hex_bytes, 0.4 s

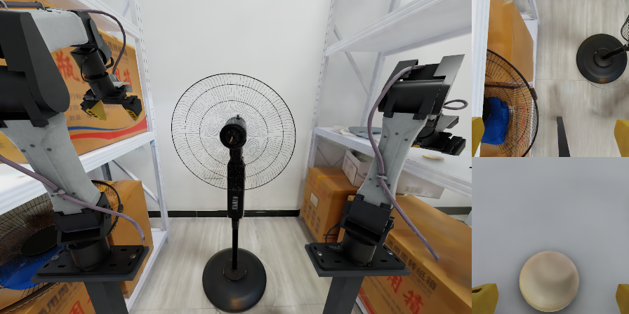R 732 158 602, 83 49 27, 32 -1 -95, 82. L -382 61 572, -2 88 47, 100 0 4, 94. Camera 1127, 0 32 95, 100 -2 0

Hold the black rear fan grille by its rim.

8367535938E281585721F800800800800800800000
